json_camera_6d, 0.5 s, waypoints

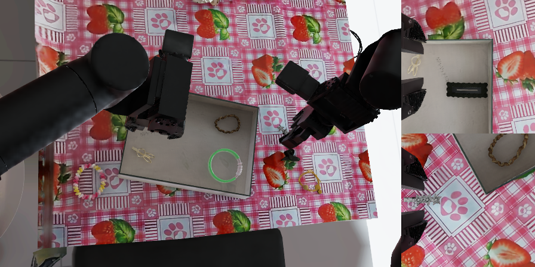R 214 -4 933, -23 22 95, 57 -76 32, 30. L -99 -8 797, -23 22 95, 96 19 19, 36. Camera 858, 23 -22 -95
{"right": {"position": [0.214, -0.004, 0.933], "rotation": [-0.786, -0.616, -0.050, 0.573, -0.756, 0.317], "gripper": 0.030}, "left": {"position": [-0.099, -0.008, 0.797], "rotation": [0.140, -0.956, 0.256, 0.962, 0.193, 0.193], "gripper": 0.036}}

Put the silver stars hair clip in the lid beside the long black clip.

{"right": {"position": [0.212, -0.002, 0.942], "rotation": [-0.783, -0.621, -0.043, 0.577, -0.750, 0.322], "gripper": 0.006}, "left": {"position": [-0.147, 0.048, 0.772], "rotation": [0.145, -0.957, 0.253, 0.961, 0.197, 0.194], "gripper": 0.029}}
